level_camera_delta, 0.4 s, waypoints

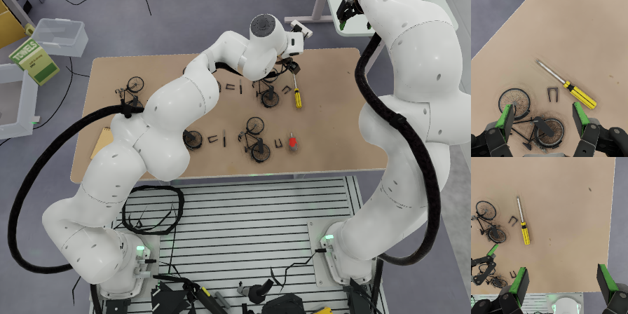R 394 715 792, 0 100 1, 100 0 4, 81. L 189 875 779, 34 86 37, 68 4 -73, 71. Camera 1028, 0 91 41, 100 0 0

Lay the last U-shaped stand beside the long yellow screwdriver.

R500500500500500500500 L495493497499499500510
